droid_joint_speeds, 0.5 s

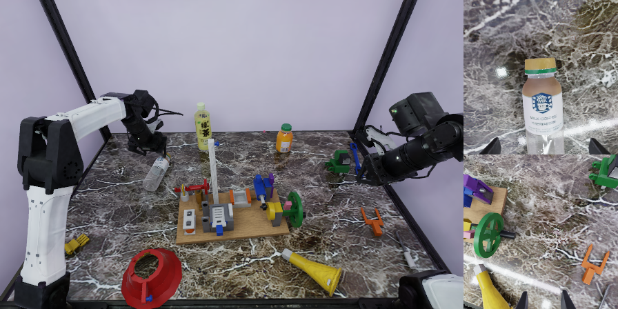R joints 14 62 68 -68 -6 -1, 237 -330 222, 42 21 -88, 27 -96 -10, 27. L joints -14 128 116 -62 1 -2, 484 278 98, 25 -10 -96, -19 -98 5, 75. Camera -171 -6 653, 76 1 -65, 0 -100 -1

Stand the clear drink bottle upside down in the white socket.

[0.00, 0.00, 0.00, 0.00, 0.00, 0.00, 0.73, 0.00, 0.00, 0.00, 0.01, 0.00, 0.00, 0.21]
